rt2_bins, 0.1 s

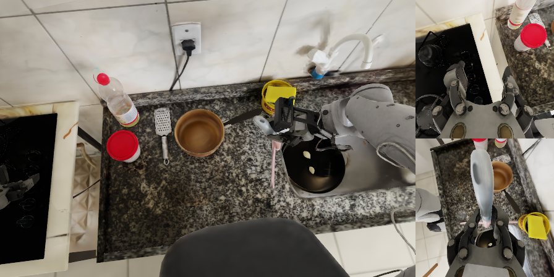R 432 -184 265, 17 72 -68, 97 -26 -3, 24. L 409 524 211, 74 -19 -65, -25 -97 0, 78. Camera 185 21 908, 36 -4 -93, -12 -99 0

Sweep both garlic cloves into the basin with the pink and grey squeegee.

0 138 140 131 132 126 110 255 128 128 128 128 128 128 89
